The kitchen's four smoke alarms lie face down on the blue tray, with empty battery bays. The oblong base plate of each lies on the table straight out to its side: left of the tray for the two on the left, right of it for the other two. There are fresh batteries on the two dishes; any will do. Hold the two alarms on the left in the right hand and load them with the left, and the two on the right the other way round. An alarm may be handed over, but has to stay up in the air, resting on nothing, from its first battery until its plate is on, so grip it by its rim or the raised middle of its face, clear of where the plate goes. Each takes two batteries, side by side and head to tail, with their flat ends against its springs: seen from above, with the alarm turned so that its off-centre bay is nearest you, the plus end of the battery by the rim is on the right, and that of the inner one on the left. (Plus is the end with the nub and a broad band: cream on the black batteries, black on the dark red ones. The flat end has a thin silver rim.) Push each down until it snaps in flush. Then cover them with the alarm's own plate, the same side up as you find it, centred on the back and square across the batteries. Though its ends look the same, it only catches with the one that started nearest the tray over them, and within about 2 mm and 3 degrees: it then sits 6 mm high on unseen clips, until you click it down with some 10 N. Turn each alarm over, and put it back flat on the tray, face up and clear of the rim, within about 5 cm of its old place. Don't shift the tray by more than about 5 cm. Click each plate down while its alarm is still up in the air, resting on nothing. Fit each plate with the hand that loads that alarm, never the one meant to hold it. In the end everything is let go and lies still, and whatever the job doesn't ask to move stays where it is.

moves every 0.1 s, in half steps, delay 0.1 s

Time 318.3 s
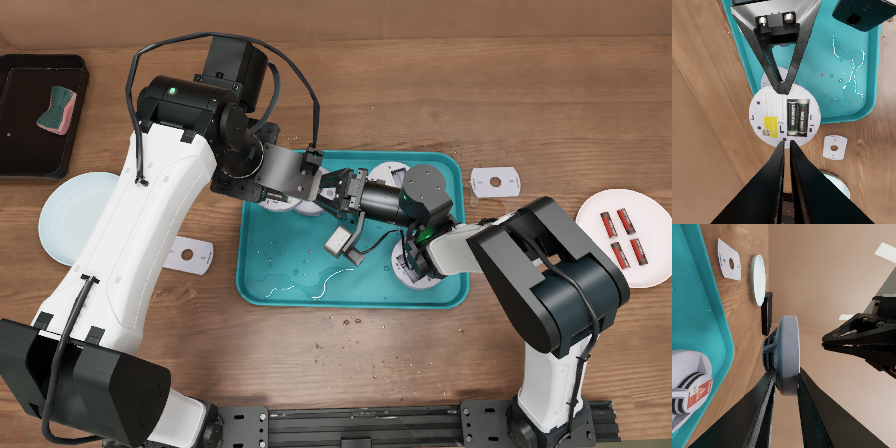C570 R484666323403503524494401488023 L473654322511597521474523406007

L473512496496464494540
L442518487490424488540
L420518481487394485532
L407520476488372483520
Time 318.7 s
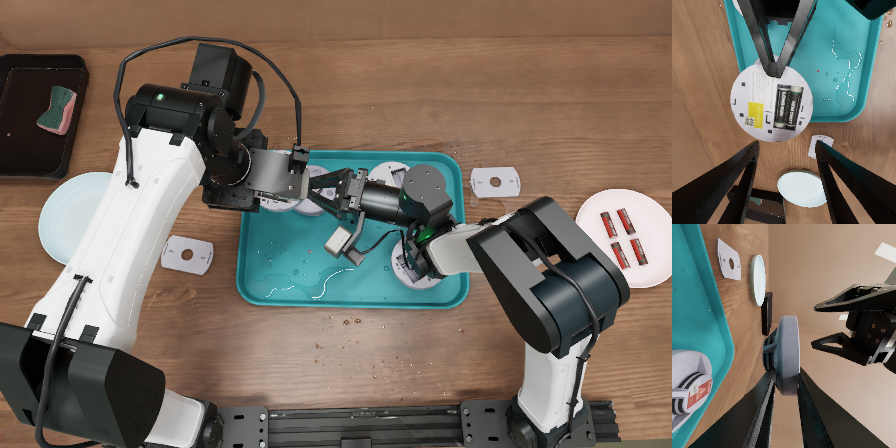C570 R484666323403503524494401488023 L466658319508598517496517402064

L407522472488362483505
L411524467488356483500
L417524466488354483500
L427528466489352486500
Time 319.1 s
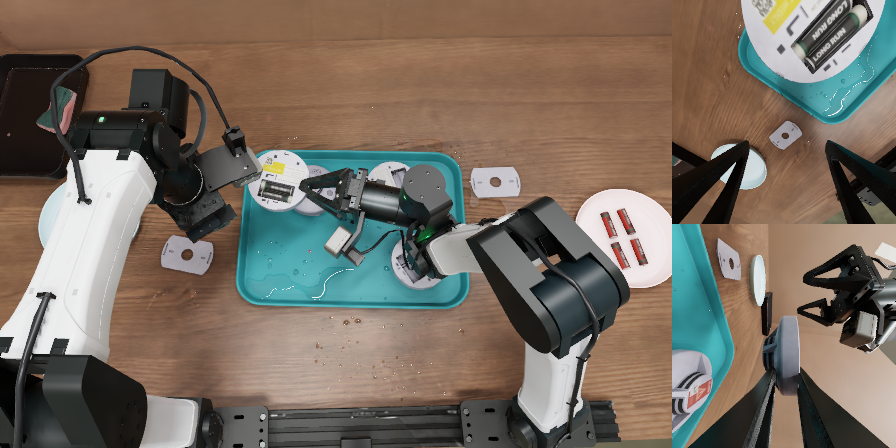C570 R484666323403503524494401488023 L450662313505599512560507421077

L437530469491352487500
L452536476490352488500
L459540480489350490500
L470544488490348493500
